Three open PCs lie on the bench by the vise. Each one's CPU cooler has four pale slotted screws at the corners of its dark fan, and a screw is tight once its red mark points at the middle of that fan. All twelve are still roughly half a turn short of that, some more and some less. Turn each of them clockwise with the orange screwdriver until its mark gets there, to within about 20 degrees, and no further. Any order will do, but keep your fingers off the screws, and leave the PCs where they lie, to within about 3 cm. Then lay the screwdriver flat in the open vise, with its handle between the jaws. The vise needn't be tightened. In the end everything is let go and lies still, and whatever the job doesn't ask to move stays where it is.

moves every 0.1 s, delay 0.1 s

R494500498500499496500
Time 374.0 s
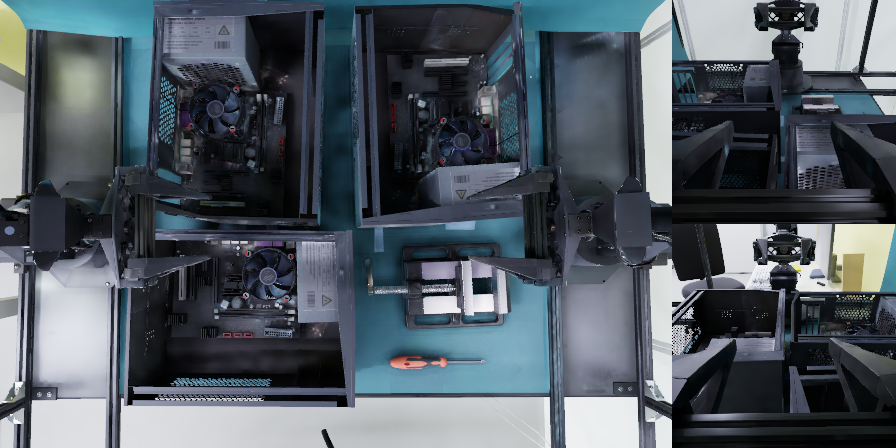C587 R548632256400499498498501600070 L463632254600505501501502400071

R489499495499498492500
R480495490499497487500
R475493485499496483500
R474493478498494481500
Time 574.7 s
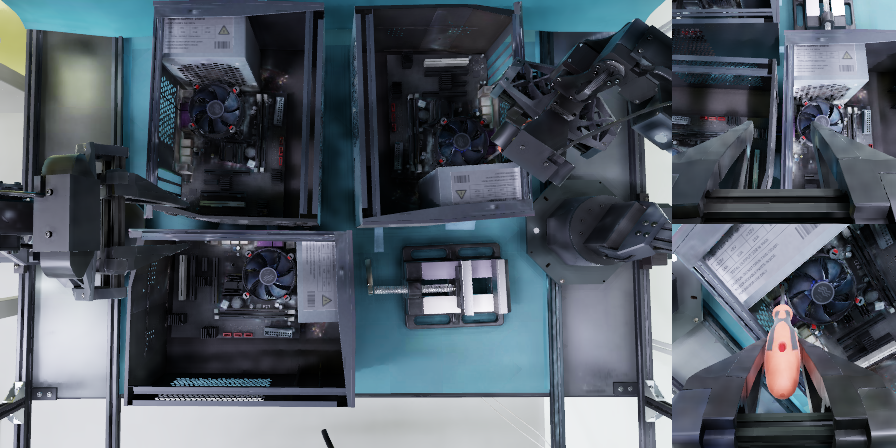C587 R571648291500599489419507559021 L462618254569572500500500400041

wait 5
R499494500
R499489500
R499493500
R499499500
R499504500
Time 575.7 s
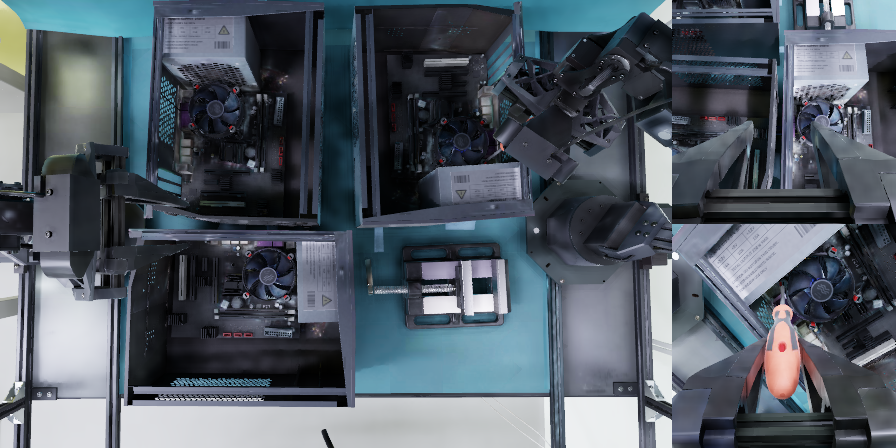C587 R571646292500599489419507559021 L462618254569572500500500400041

R500506499
R500505499
R501504498
R501504498
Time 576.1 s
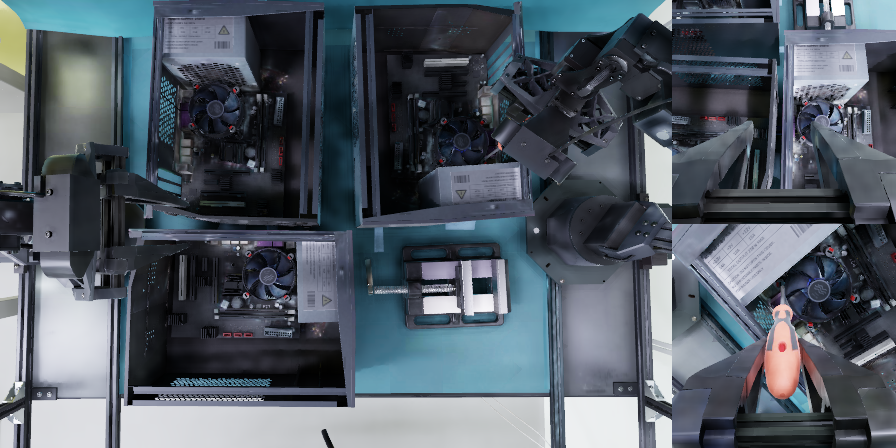C587 R570646292499599489419506559021 L462618254569572500500500400041

R502504498
R501503498
R501503498
R501502498
hold
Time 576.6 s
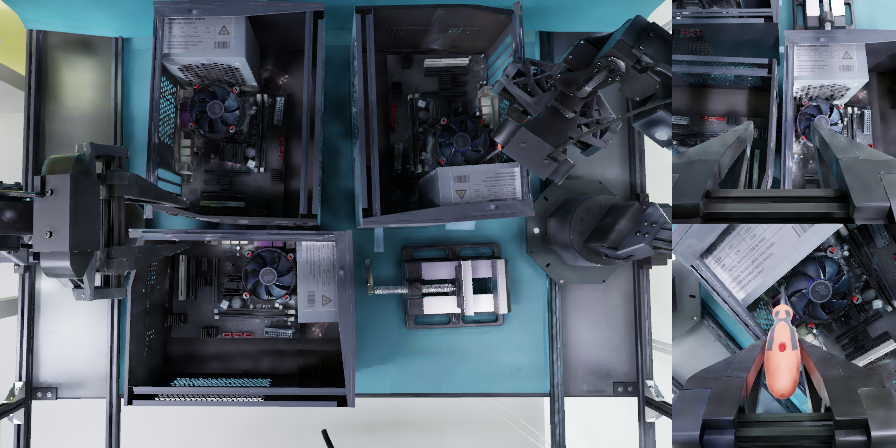C587 R570647292499599489419506559021 L462618254569572500500500400041

hold
hold
hold
R500501500
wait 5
R499500499
R499500499
R499500498
hold
hold
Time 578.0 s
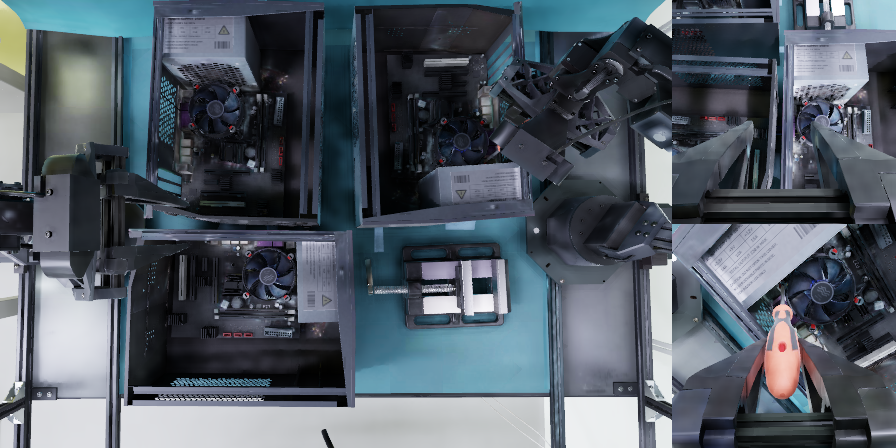C587 R570648291500599489419507559021 L462618254569572500500500400041

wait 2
R500501500
R500502500
R500504500
R500506500
R500504500
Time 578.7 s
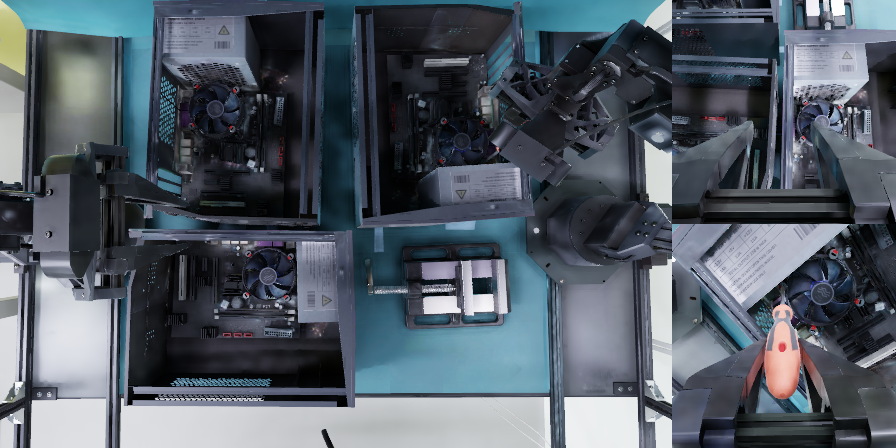C587 R570648291500599489419506559021 L462618254569572500500500400041

R500503500
hold
hold
hold
R500502500
R499502500
R500502500
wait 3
R499501500500499501490
R498501499
R498501499500520499490
R498501499500541496490
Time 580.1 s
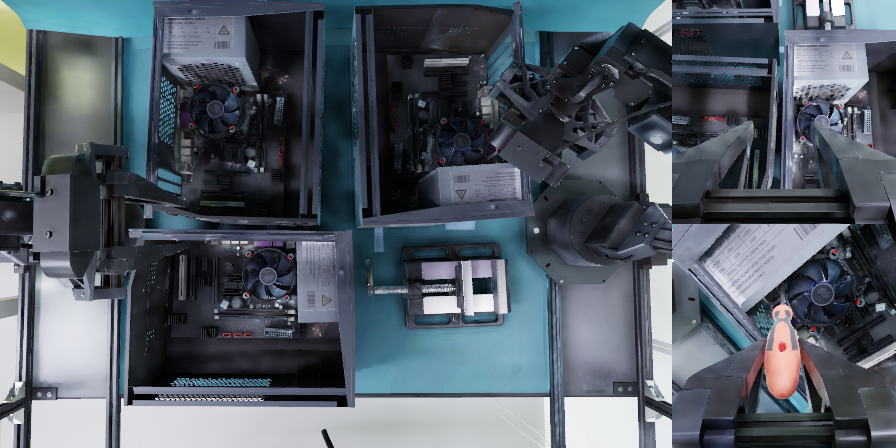C587 R570649291499599489424507565021 L462618254569572500500500400041

R499501499500553495490
R499501499501555495490
R499501499500555495490
R499501500500555495490
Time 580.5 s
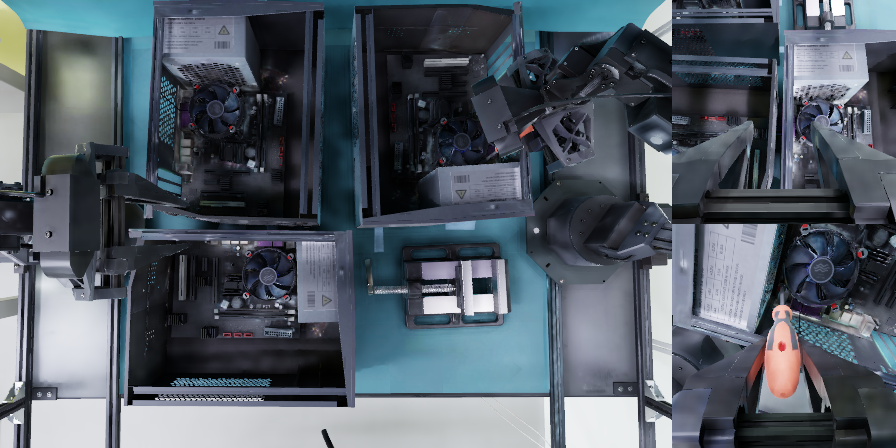C587 R571649291498599490486510599021 L462618254569572500500500400041

R500501499500555494490
R500501499500555494490
R500501499500555494490
R500501499500555494490
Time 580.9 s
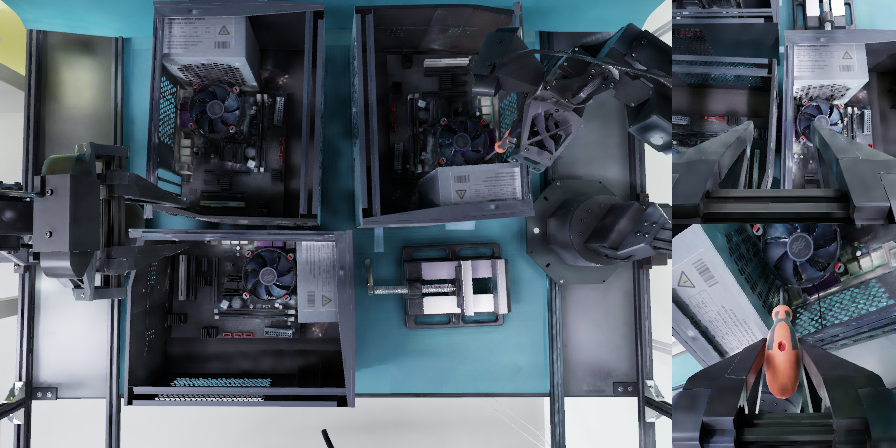C587 R572649291498600490557509582021 L462618254569572500500500400041

R500501499500555494490
R500501499500555494490
R499501498500555494490
R499501498500555494490
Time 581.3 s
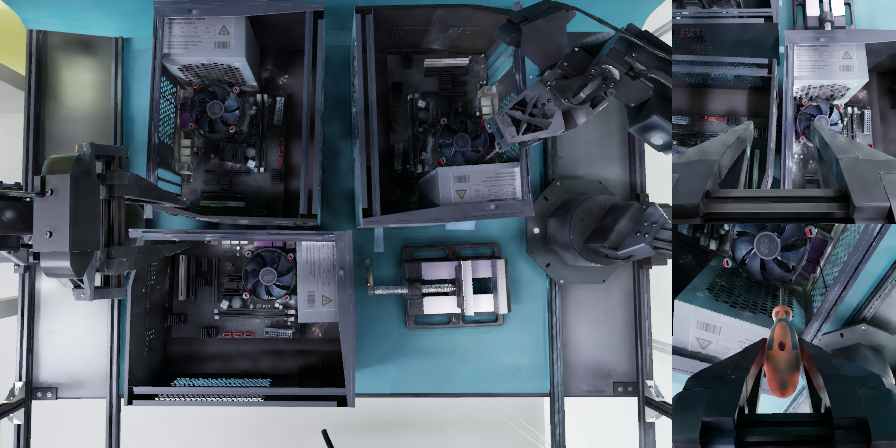C587 R572649290499600491595504531021 L462618254569572500500500400041

R499501498500555494490
R499501498500555495490
R499501498500554495490
R499501499501554494490
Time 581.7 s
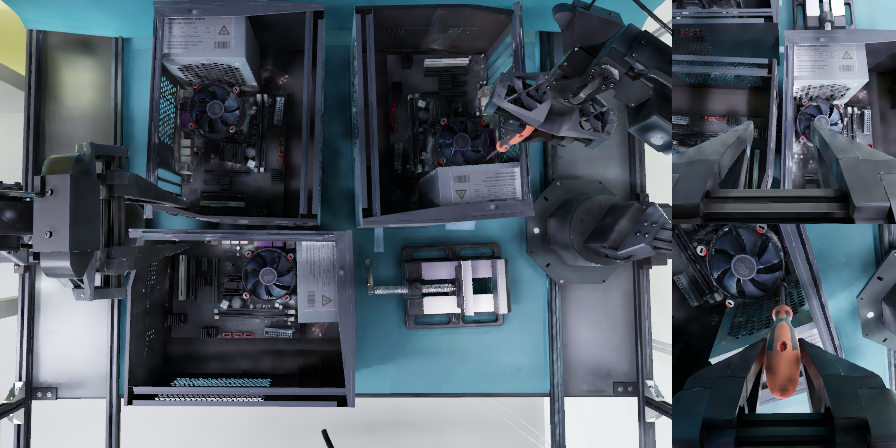C587 R572649288500600491591497459021 L462618254569572500500500400041

R500496499501534496490
R499492499500513498490
R500487499
R500483500
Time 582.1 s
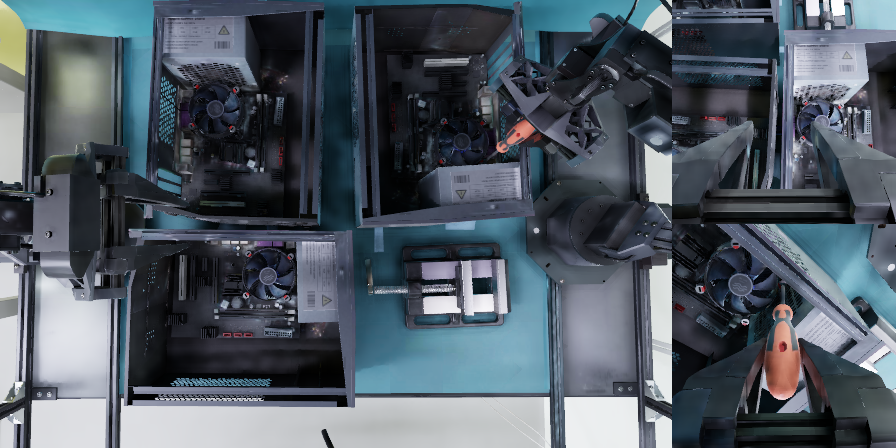C587 R571648288500600490569493428021 L462618254569572500500500400041

R495485501502492501490
R489488502503484502490
R485490503504484502490
R486492503504488501490
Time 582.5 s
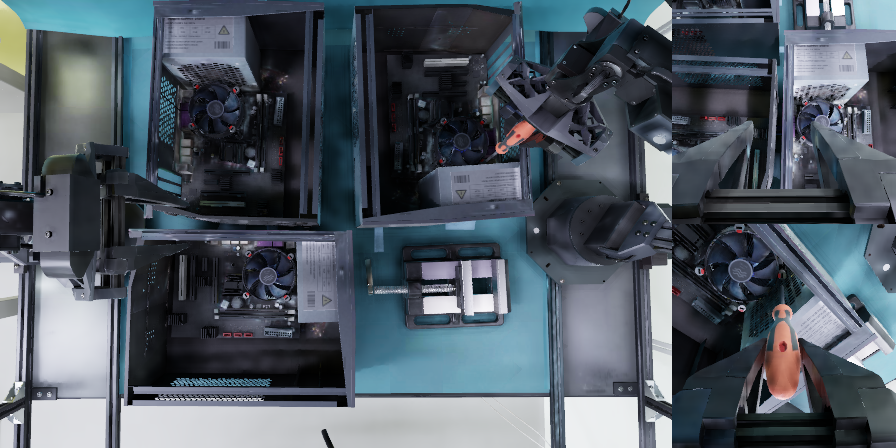C587 R568645287500600490578494437021 L462618254569572500500500400041

R489493504503491501490
R491493505503493501490
R492493505503494501490
R491493505503494501490
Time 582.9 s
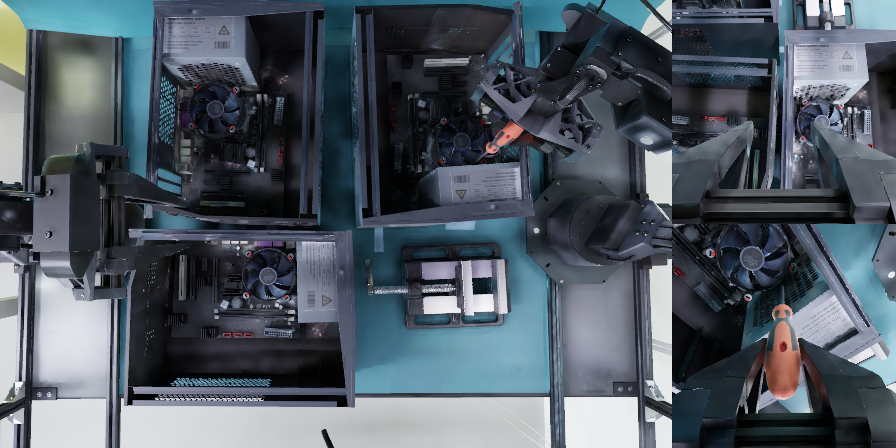C587 R565645287501600491583494444021 L462618254569572500500500400041

R491493505503494501490
R493493504503495501490
R497494504503497501490
R499494504
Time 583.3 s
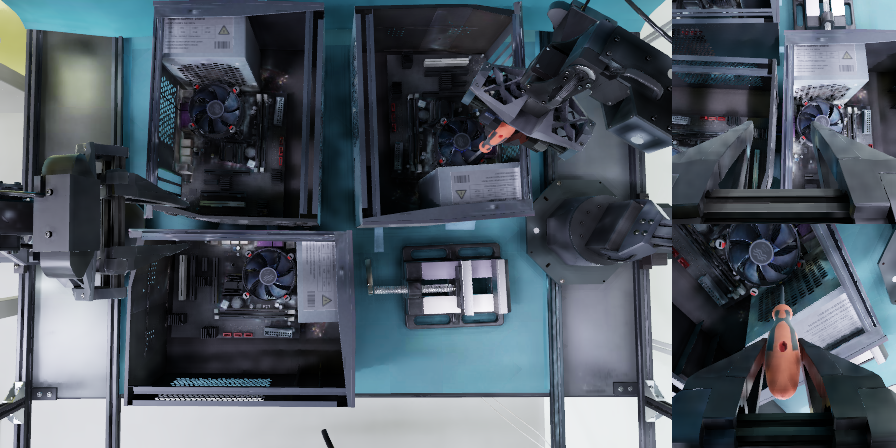C587 R563645287501600492586495448021 L462618254569572500500500400041

R500494505
R500494505
R499494504
R500495503
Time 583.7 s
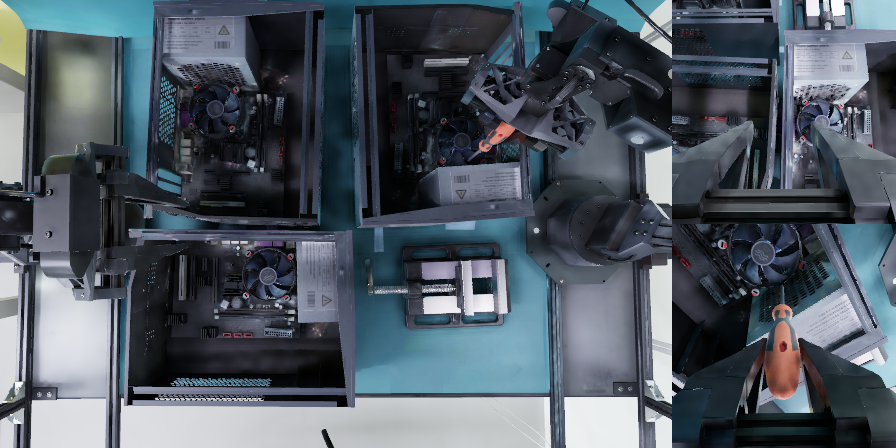C587 R563644288501600493586496449021 L462618254569572500500500400041

R500496502
R500498501
hold
hold
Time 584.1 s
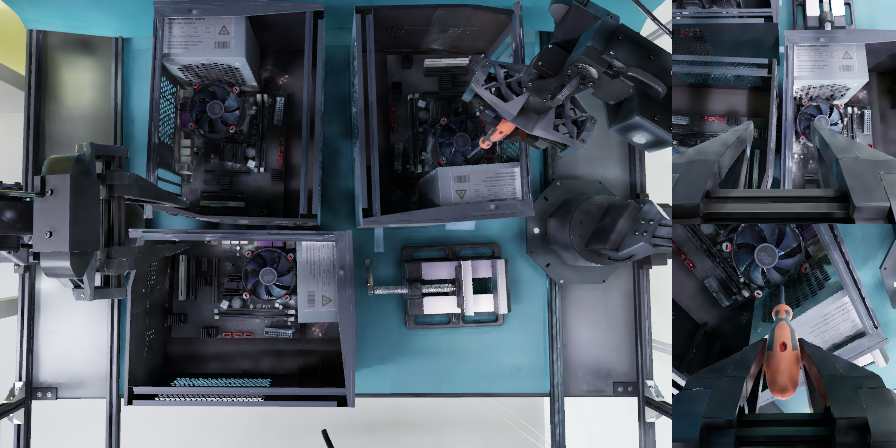C587 R562643288501600494586496449021 L462618254569572500500500400041

hold
R491499500500494501490
R483499501501489501490
R480500501501487501490
R486501500501492500490
R488502500501489500490
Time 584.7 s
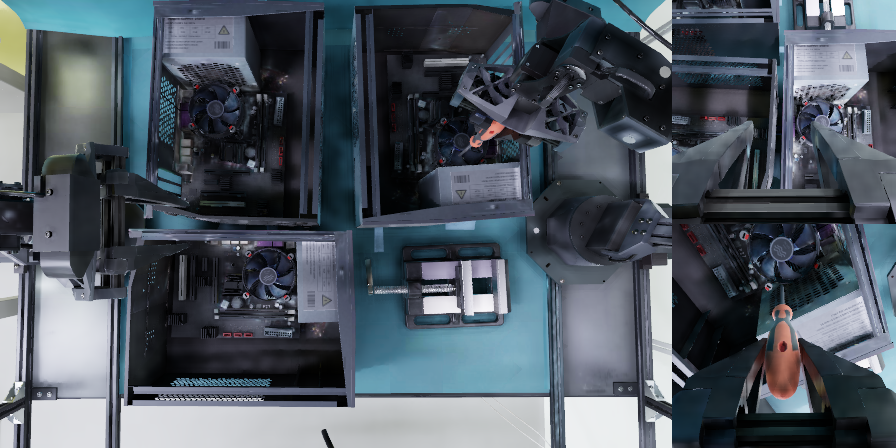C587 R558642288500600495592498461021 L462618254569572500500500400041

R488502500501486501490
R490502500501487501490
R494502500500471501490
R497503500500453502490
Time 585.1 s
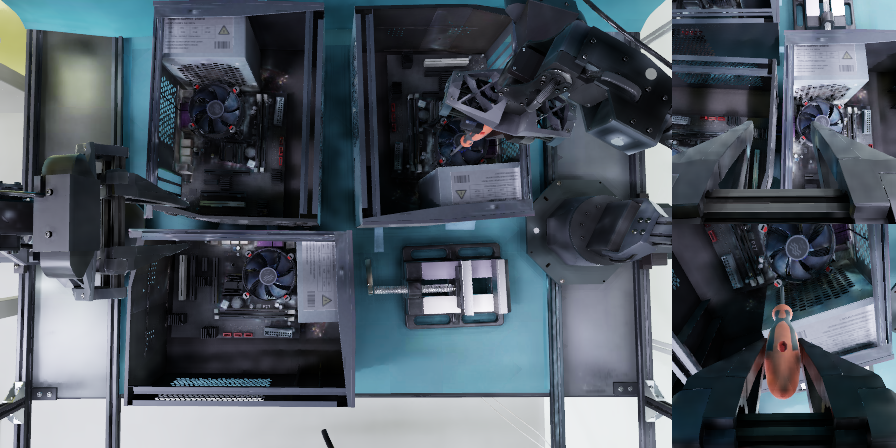C587 R555642288499600496599500484021 L462618254569572500500500400041

R498503501500443502490
R498503500500441502490
R498504500500441502490
R498504500499441502490
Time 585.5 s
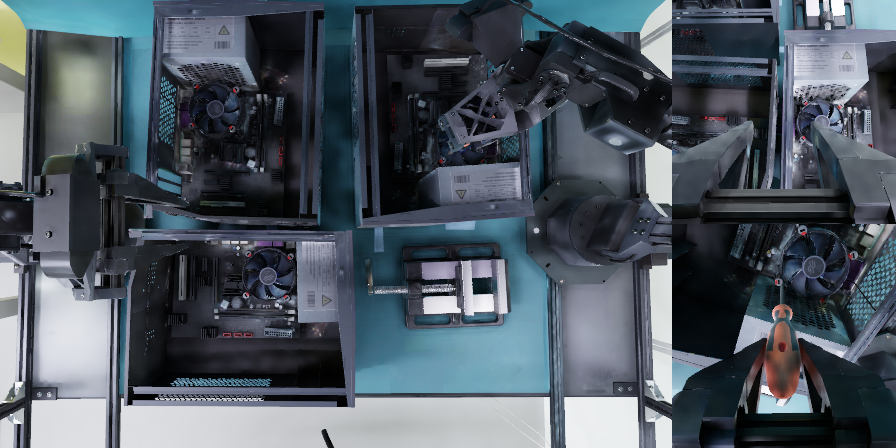C587 R555643290498600497588503548021 L462618254569572500500500400041

R499504500499441502490
R499504500499441502490
R499504500499441503490
R499505500499441503490
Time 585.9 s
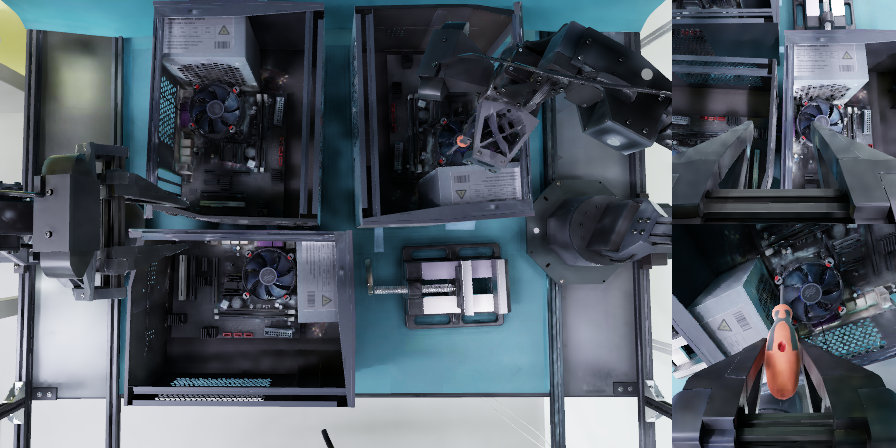C587 R555643291498600496527504596021 L462618254569572500500500400041

R500505500499442502490
R500506500499442502490
R500506500499442502490
R500506500499441502490
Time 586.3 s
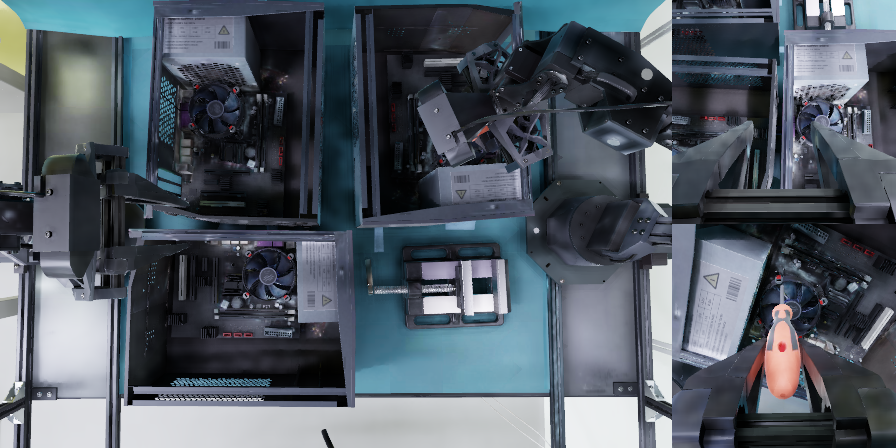C587 R553643291497600496442502582021 L462618254569572500500500400041

R501506499499441501490
R502507499498442501490
R501507499498442501490
R501508499498441501490
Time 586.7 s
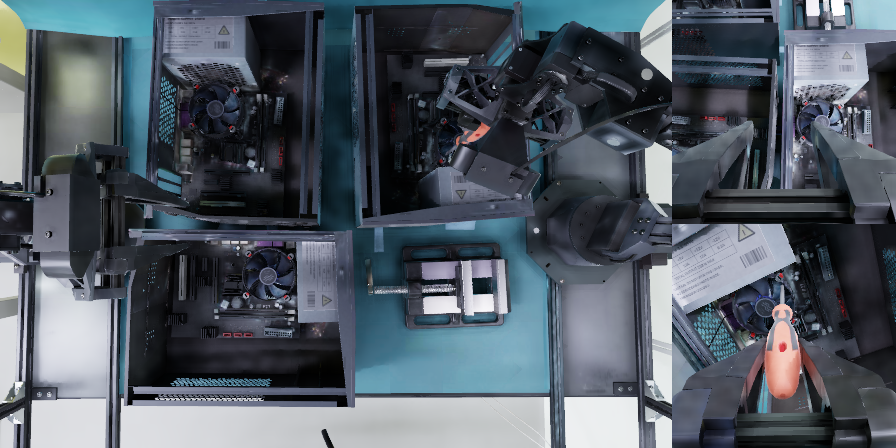C587 R552643291498600496401499517021 L462618254569572500500500400041

R501508498498441501490
R501508498498442501490
R502510498498465499490
R502511498498487499490
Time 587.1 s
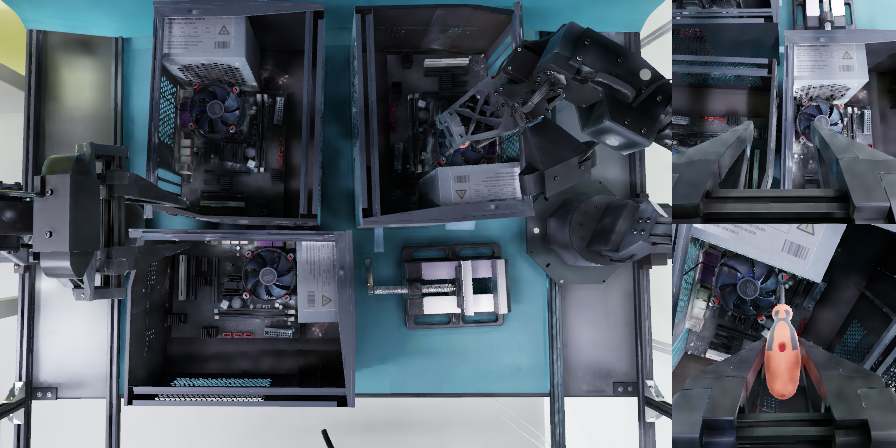C587 R551643290499600496413497450021 L462618254569572500500500400041

R502510498498498498490
R502510498
R502508498
R502508498
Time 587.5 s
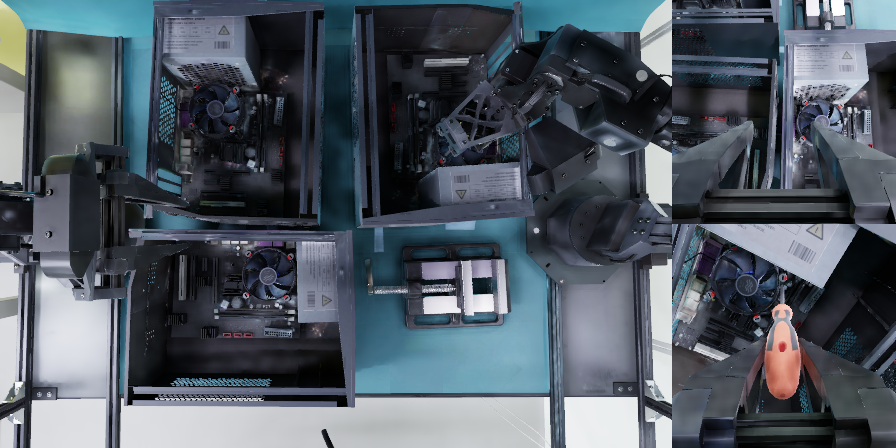C587 R551644290499600496414497449021 L462618254569572500500500400041

R502507498
R502507498
R501505499
R501504499
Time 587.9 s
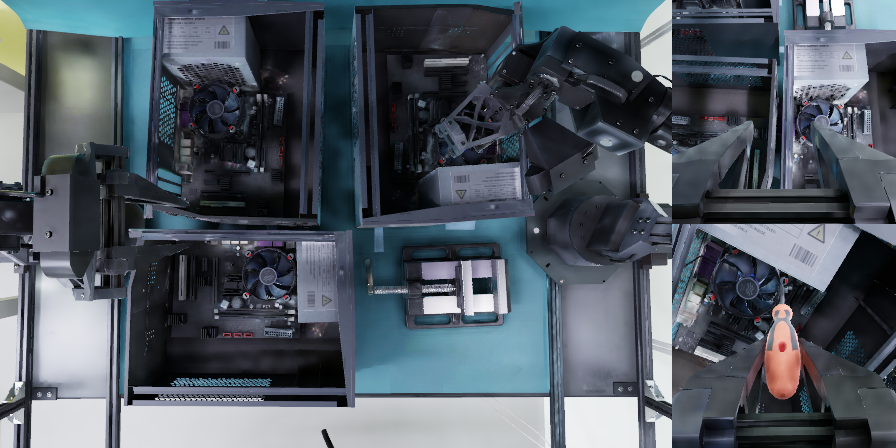C587 R551646290500600495414497449021 L462618254569572500500500400041

R501502499
hold
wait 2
R499503500
R498506499500499501490
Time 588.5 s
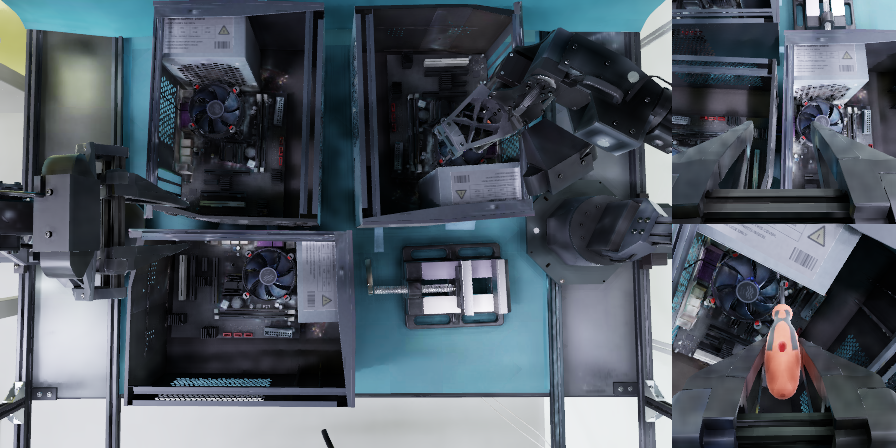C587 R552646289501600494414498449021 L462618254569572500500500400041

R498504499
hold
hold
hold
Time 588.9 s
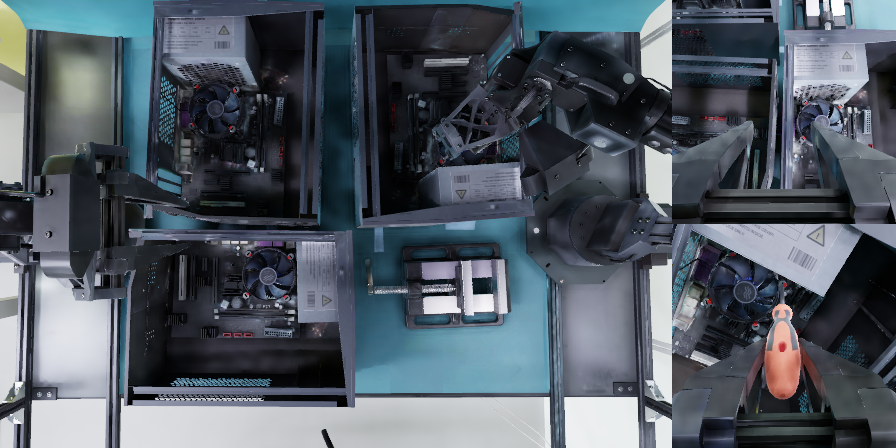C587 R551648289500600494415497448021 L462618254569572500500500400041

R500499499
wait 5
R500500499
R500502499
R500503499
R500505499
R500503500
hold
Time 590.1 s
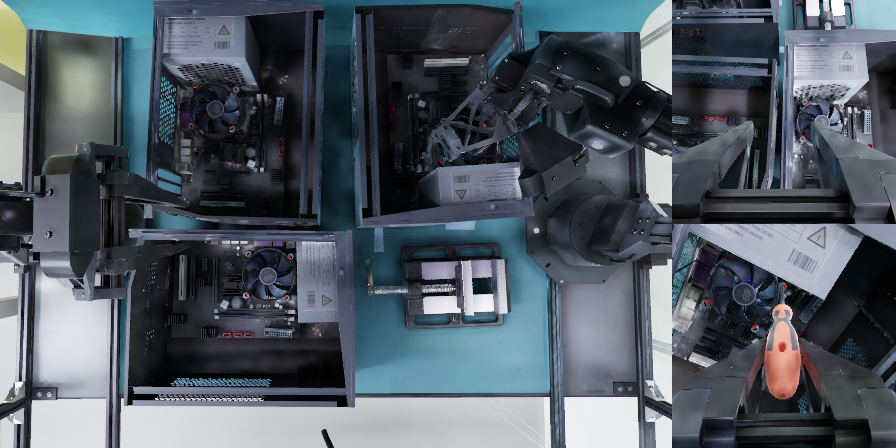C587 R551649289500600494415497448021 L462618254569572500500500400041

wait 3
R500501499
R500501497500499499490
R500501498500520498490
R500501498500541497490
R500501499500554497490
